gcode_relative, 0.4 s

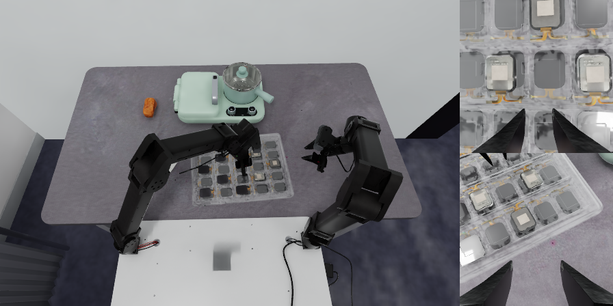R 280 -309 126, 24 57 -79, 92 -39 0, 43. L 294 -103 50, 10 -38 -92, -99 -8 -8, 24. Camera -145 -11 916, 48 -3 -88, -3 -100 2

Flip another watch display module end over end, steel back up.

T1 G91 G1 X0.0 Y0.0 Z0.0 A0.0 B0.0 C0.0 S43.1
T2 G91 G1 X-41.6 Y23.0 Z-2.6 A-0.5 B1.7 C0.1 S24.0
